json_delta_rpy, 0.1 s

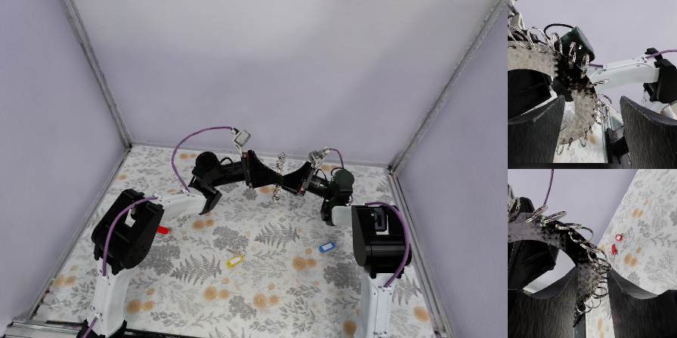R 471 -86 184, 34 94 9, 43 -6 -90, 33. L 407 -76 280, 19 -96 22, -70 2 71, 60. Camera -87 -32 847, 67 4 -74, 9 -100 3

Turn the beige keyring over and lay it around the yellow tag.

{"right": {"position": {"x": -0.5, "y": 1.1, "z": -0.1}, "grip": 0.00}}
